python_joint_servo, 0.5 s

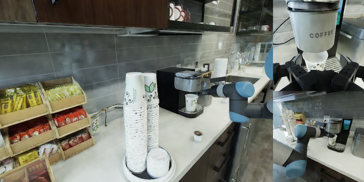R joints -226 -67 112 -203 -62 -10, 655 -315 204, 91 -26 -33, -28 -96 0, 85. Camera 164 510 516, 81 -51 -31, -55 -83 -6
arm.servo_j([-3.940, -1.166, 1.958, -3.550, -1.085, -0.181])
arm.gripper.move(0.085)

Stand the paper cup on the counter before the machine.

arm.servo_j([-3.977, -1.025, 2.048, -3.780, -0.975, -0.225])
